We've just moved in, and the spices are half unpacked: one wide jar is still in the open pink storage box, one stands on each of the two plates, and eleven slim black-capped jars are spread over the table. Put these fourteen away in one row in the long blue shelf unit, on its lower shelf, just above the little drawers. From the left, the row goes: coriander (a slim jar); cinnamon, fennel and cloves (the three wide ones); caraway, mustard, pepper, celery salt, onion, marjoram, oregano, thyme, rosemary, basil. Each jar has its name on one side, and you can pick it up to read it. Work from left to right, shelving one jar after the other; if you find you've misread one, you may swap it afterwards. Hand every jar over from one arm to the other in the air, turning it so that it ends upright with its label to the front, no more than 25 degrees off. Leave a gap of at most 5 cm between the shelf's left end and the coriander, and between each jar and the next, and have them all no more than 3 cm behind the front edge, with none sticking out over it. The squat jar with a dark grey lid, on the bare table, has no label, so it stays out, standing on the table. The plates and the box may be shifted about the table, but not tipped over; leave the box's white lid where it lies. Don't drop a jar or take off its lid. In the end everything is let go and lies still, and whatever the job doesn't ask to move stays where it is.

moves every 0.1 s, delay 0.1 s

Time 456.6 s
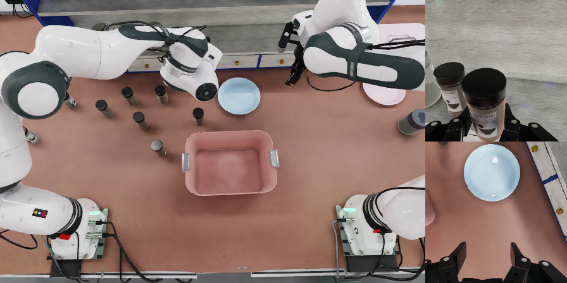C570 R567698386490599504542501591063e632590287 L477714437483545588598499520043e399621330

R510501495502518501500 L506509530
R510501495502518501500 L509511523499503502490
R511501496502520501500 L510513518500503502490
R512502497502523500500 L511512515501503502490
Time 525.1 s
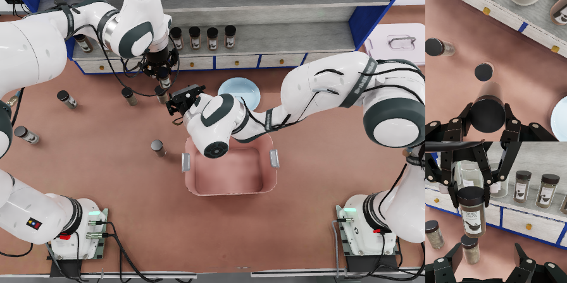C570 R466713380460546579590500545072e592619319 L453705392498600502586501551044e391596298

R489498494 L500499492497499498490
R488498494501498500500 L498499494
R488499493 L499500495
R488499493501498500500 L499501497
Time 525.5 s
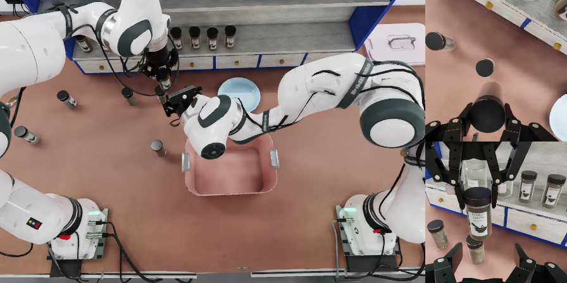C570 R464713379459546579589500546072e591621320 L453705391500600499585501553044e391595298

R488499493 L500501498
R490499494
R493498496
R495498497
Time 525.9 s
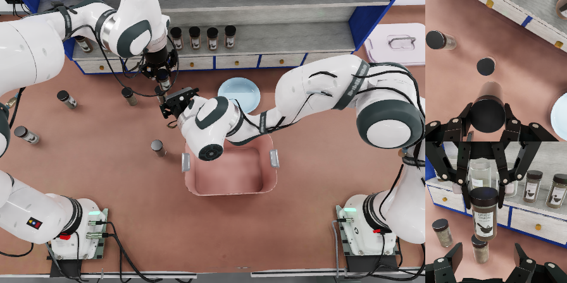C570 R461714378459547578588500547072e590622320 L453705390500600499585501552044e390595297

R497497498
R497497498
R497497497
R498498498
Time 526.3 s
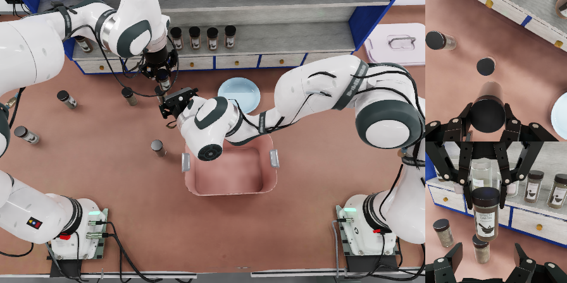C570 R461713378458546578588500547072e589622319 L453705390500600499585501552044e390595297

R499498498
hold
hold
R501499502
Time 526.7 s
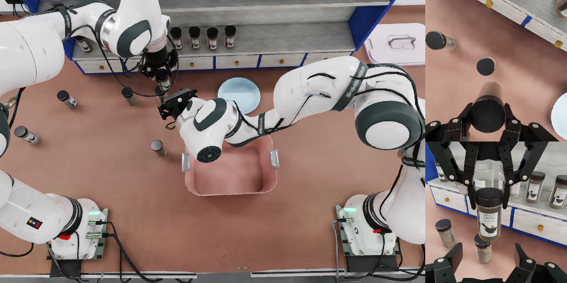C570 R460713377458546578588500547072e589622319 L453705390500600499585501552044e390595297

hold
hold
hold
hold
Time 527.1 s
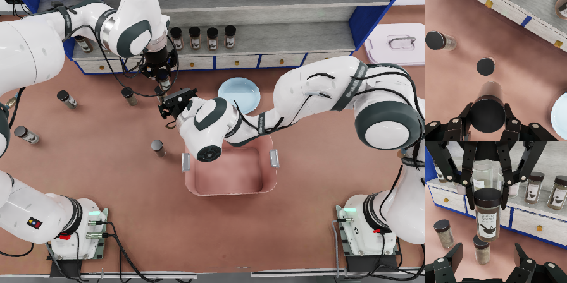C570 R460713377459546579588500547072e589622319 L453705390500600499585500552044e390595297

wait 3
R496500508500499500500
R491501516
R486502524
R481506528
R479509528
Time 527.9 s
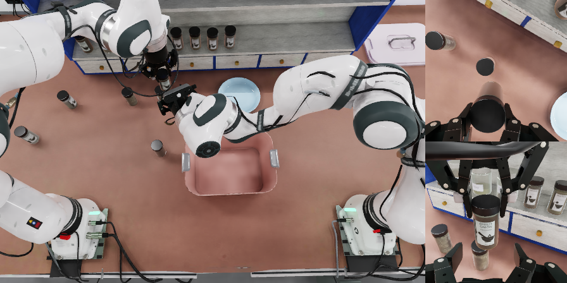C570 R459711383458545579588499547072e588624320 L453705390500600499585500552044e390595297

R479511526
R481511521
R483510517
R487508512
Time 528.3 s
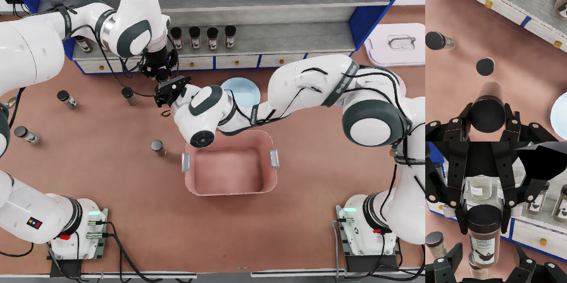C570 R455713390458545579588499547072e586629323 L453705390500600499585500552044e390595297

R489507509
R492506506
R494506504
R496506503
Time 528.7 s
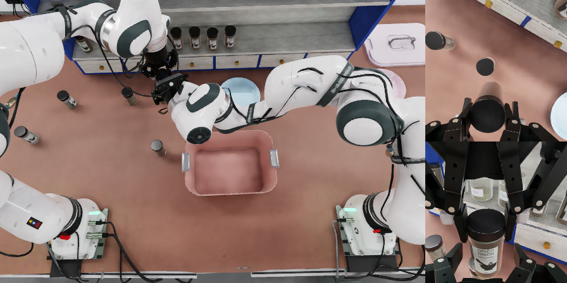C570 R453713391458545579588499547072e585632324 L453705390500600499585500552044e390595297

R497505502
R497505502
R498503501
R499502500
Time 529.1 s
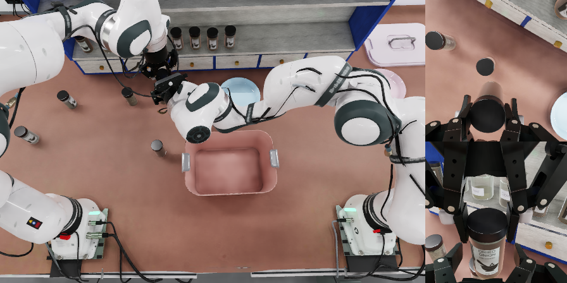C570 R452714392458546578588499548072e584633324 L453705390500600499585500552044e390595297

hold
R500499499500499500460
R500499499500499500460
R501499499500500500460
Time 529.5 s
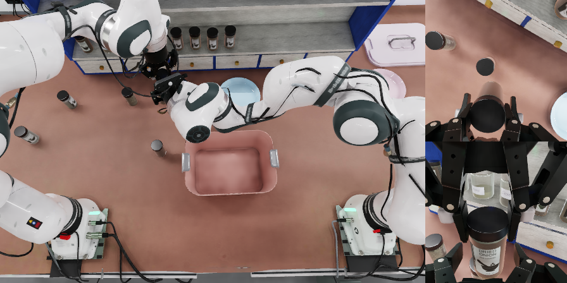C570 R452715392458546578588500548055e584633324 L453705390500600499585500552044e390595297

R501499500501500500460
R501499499501500501460
R501498499501500501460
R501498499501500501460
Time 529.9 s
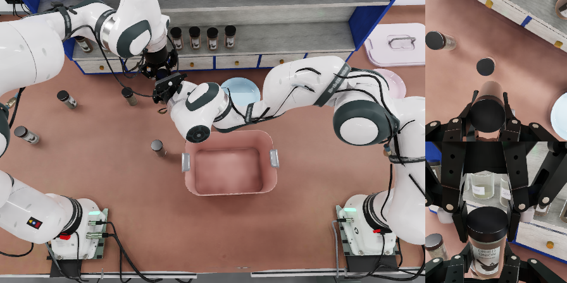C570 R452715392458546578588499548044e584633324 L453705390500600499585501552044e390595297

hold
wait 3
L501500500501500500519
L501500500501500500519
L501500500501500500519
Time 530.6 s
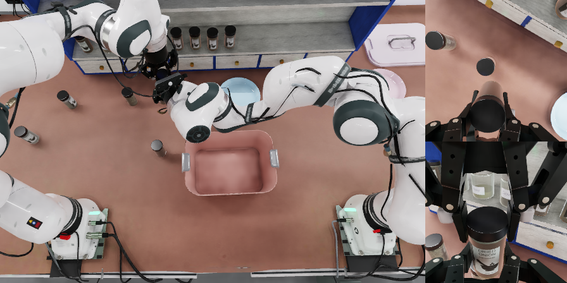C570 R452715392457545578588500548044e584633324 L453705390500600499585500552051e390595297

L500500499500500500512
R502499500 L498501498
R502499501 L498501498
R502499501 L498501498
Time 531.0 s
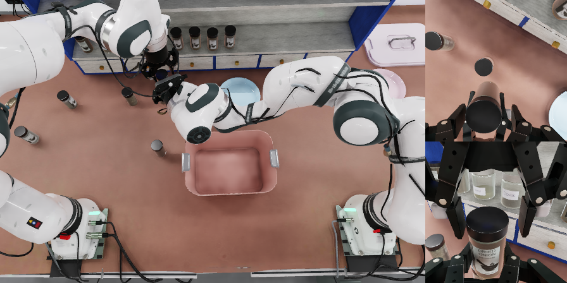C570 R452715392457545578588500548044e584633324 L453705390500600500585500552063e390595297

R502499501 L498500499
R502499501
R502499501
R502499501
L499493499
L499487499
L499480499
L499474500
R509500504 L492473501500498500500
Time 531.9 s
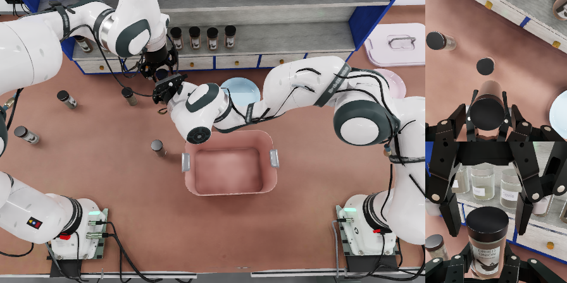C570 R452714392457545579588500548044e585633324 L453702390500600500585500552063e389595295

R516500507499501500490 L485475502500496500500
R529500512499503500490 L473487503499492500509
R538499515499503500490 L464498503499489500509
R534499512 L468504501499490500508
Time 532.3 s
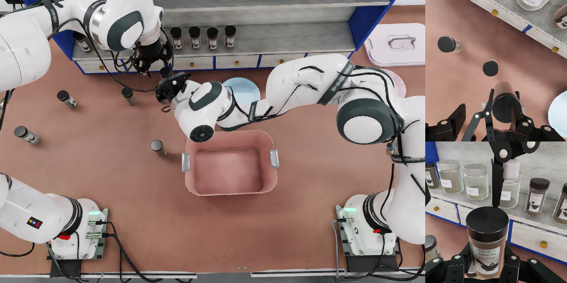C570 R458715395460545580589500545044e587630325 L447696390500600501583500556072e387593292

R536498512500502499490 L469508498499490500500
R538499511499503500490 L471508498500490499500
R539499512 L471508499501489499500
R542499513499503500490 L468508500501489498500
